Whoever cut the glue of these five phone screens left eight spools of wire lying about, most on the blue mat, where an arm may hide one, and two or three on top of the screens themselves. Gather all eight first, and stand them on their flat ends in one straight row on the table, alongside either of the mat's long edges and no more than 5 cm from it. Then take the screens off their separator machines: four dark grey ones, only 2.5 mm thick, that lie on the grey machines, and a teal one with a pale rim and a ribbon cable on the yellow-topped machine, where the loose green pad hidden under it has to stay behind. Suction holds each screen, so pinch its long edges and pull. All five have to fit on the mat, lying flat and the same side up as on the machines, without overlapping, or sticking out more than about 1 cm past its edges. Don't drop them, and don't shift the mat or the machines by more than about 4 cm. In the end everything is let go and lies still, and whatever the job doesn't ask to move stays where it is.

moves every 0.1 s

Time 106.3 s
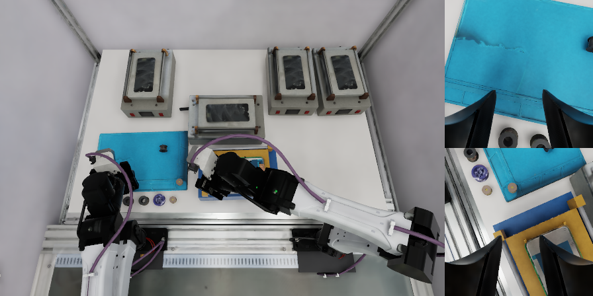C569 R488667290429563531540499592045 L417691301481557580597501523054

R554499509498514496500 L517492523508500502500
R554500508497514496500 L519492524509500501500
R554501508497514495500 L519491525510500501500
R554502508497513495500 L520489525511500501500
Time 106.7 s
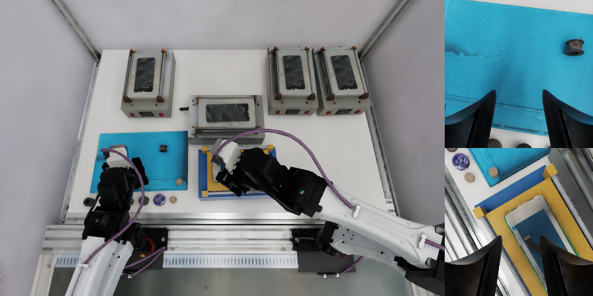C569 R502665293434564539550499587045 L424691306485555582599502516054

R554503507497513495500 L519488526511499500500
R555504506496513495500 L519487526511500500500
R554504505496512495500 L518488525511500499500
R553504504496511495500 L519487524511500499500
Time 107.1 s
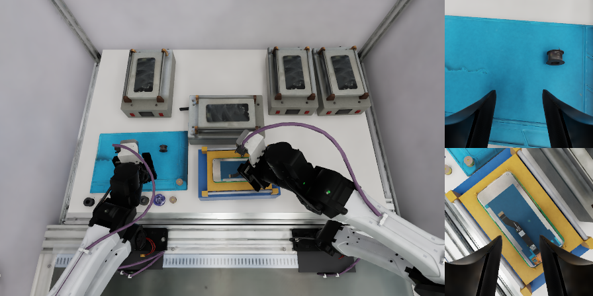C569 R516663297440565547561499579045 L431691311489551585599502512054

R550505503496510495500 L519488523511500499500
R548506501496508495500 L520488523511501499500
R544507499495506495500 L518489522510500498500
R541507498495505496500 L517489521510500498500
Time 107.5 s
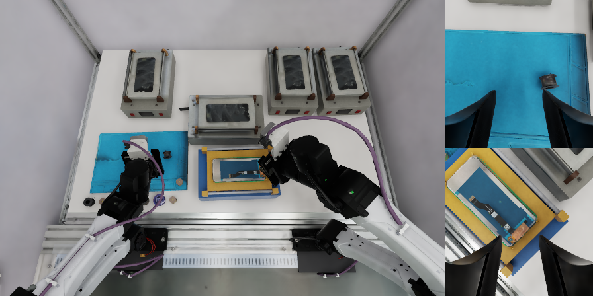C569 R530662300447567552570499572045 L437691315492548588600503508054

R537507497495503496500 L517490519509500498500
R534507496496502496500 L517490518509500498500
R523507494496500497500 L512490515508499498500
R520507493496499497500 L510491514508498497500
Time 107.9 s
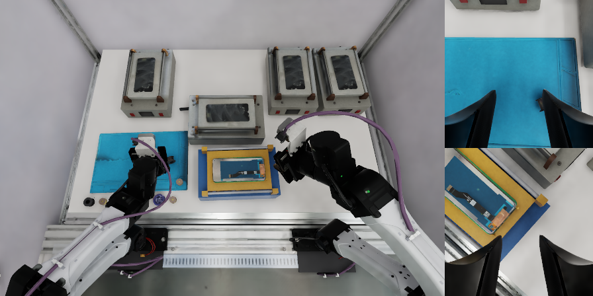C569 R540662301451568554573499568045 L441692319494546589600503505054

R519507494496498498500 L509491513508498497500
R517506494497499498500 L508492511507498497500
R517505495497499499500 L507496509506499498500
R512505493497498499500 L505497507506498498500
